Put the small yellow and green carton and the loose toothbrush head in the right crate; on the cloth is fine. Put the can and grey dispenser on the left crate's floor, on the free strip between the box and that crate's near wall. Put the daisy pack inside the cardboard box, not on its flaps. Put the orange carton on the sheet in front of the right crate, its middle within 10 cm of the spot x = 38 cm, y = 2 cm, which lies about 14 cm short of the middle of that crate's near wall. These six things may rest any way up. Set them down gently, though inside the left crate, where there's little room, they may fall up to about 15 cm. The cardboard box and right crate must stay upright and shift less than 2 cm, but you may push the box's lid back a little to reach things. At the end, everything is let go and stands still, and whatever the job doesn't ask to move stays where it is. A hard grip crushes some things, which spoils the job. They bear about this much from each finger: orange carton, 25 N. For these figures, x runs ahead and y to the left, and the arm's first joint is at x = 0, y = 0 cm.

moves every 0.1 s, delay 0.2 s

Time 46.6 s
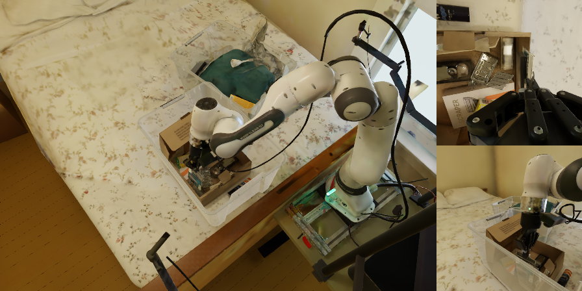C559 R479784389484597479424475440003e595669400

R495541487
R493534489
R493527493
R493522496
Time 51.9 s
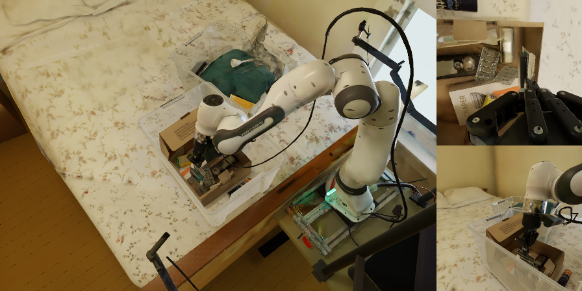C559 R483785400481596479424472441003e599666402

R556509530
R552510525
R541515516
R531520510
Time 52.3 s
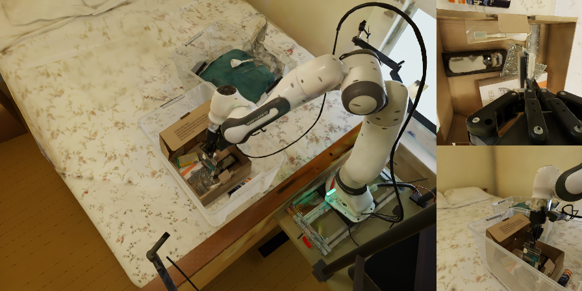C559 R495789411481596479424472441003e604664402

R522524505
R517527503
R512521502
R509514502
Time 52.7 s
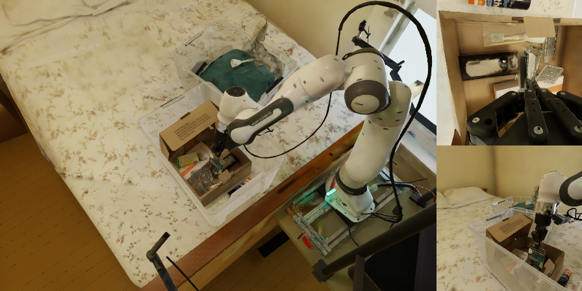C559 R501795413481596480424473441003e606663403

R507507502
R506502502
R506500502
R506500502
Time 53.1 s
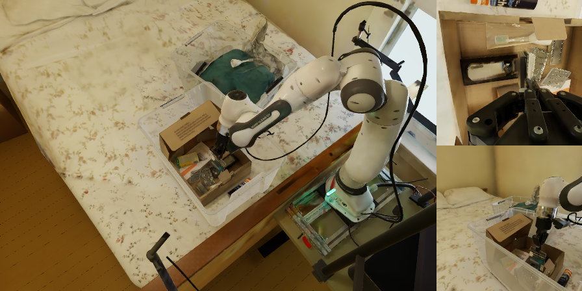C559 R502798413481596480424473441003e604664404

R505499501
R504498501
R503498500
R503497500
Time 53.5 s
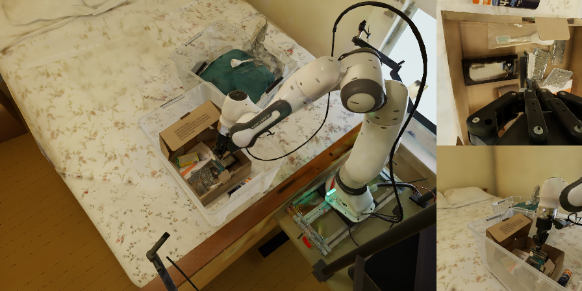C559 R503799414481596480424473441003e604664404

R502498500
hold
hold
hold
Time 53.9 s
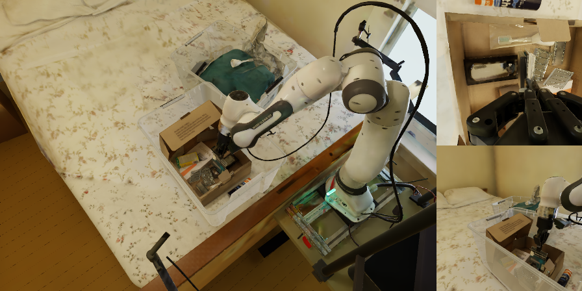C559 R503798414481596481424474440003e605664403

hold
hold
R499501500499500500514
R499501500499500500510
R499501500499500500508
